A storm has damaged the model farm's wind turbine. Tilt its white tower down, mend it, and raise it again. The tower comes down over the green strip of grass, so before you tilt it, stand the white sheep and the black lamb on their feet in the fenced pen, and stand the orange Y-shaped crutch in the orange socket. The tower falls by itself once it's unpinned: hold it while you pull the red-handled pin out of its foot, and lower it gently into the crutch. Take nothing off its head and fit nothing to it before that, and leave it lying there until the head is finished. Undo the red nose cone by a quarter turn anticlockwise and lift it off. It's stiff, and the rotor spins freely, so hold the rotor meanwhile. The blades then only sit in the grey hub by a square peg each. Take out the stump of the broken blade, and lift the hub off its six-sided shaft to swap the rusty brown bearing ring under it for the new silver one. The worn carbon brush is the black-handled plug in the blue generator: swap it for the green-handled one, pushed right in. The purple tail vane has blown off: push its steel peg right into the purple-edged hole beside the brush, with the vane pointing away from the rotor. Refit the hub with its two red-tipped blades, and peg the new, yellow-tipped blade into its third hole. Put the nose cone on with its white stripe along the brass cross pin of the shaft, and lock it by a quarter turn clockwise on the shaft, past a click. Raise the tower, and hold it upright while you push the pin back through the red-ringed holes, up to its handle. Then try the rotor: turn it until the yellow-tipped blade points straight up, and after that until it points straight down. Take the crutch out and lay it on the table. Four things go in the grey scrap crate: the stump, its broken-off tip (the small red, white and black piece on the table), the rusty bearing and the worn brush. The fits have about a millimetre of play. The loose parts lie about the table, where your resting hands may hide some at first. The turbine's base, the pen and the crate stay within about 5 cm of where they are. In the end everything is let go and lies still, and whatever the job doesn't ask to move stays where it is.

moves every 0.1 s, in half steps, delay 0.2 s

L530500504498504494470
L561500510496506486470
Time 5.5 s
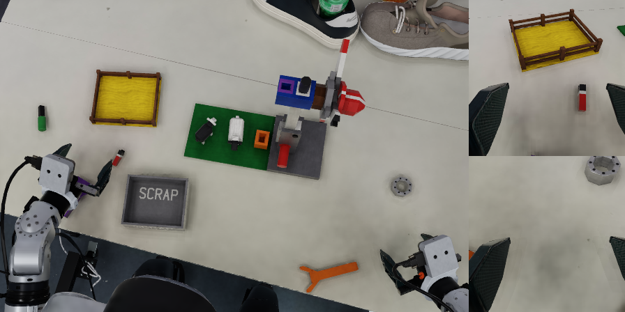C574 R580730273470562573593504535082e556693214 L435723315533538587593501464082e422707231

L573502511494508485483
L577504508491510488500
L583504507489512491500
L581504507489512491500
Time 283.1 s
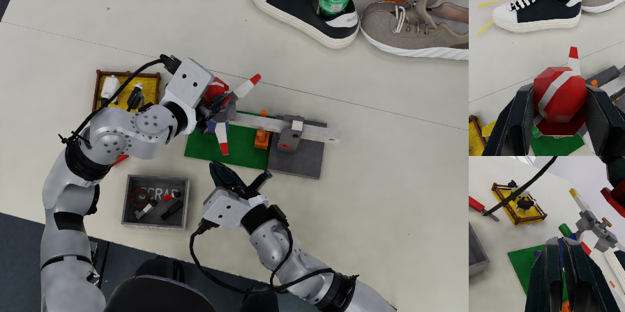C574 R493697302442519579559444557003e555691238 L496688332553554566577501437036e441679286

L515494494
L515492494
L515492494
L515492494
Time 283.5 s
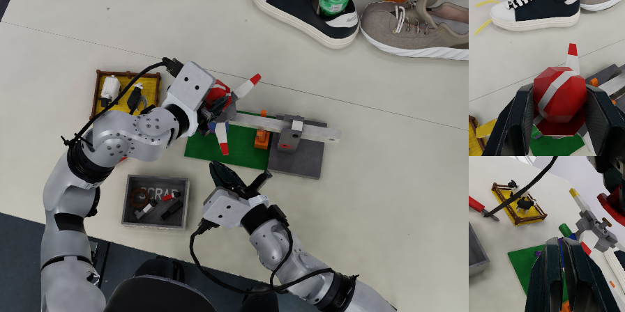C574 R493697302442519579559444557003e555691238 L496689332553553566577502436036e440681285

L513492494
L509492495
L506494498
L504496499
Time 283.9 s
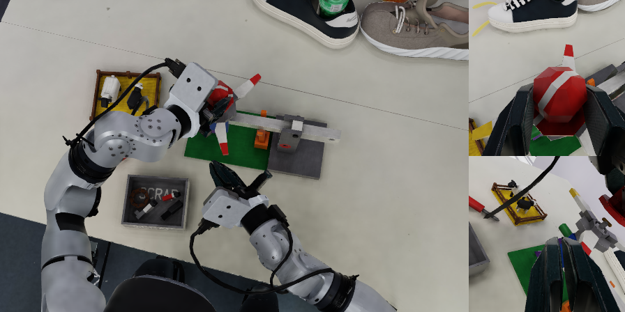C574 R493697302442519579559444557003e555691238 L497689331554553565576502435036e441681285

hold
hold
hold
L500504500
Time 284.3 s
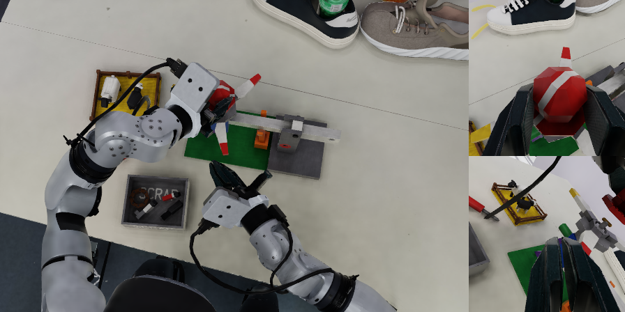C574 R493697302442519579559444557003e555691238 L498688331555552565576502435036e441680285

L500508500
L500512500
L498514501499500498490
L498514501
L498512501
L499510502
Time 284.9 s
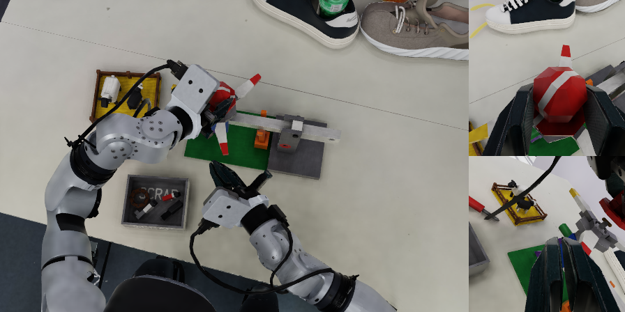C574 R493697302442519579559444557003e555691238 L498690331555552565576502435036e441682285

L498512501499498498490
L496514501
L498514501
L498514501
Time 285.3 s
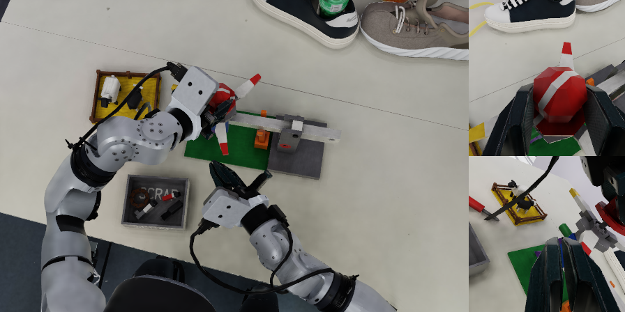C574 R493697302442519579559444557003e555691238 L498692331555552565576501435036e440683285

L498516501
L500518500
L498518501
L498516501
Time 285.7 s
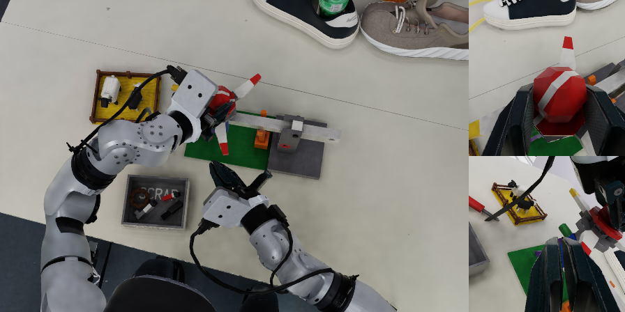C574 R493697302442519579559444557003e555691238 L498694331556551565576500435036e440685284

L498516499499502502490
L495520497497502505490
L492522492495500505490
L500500500500500500490
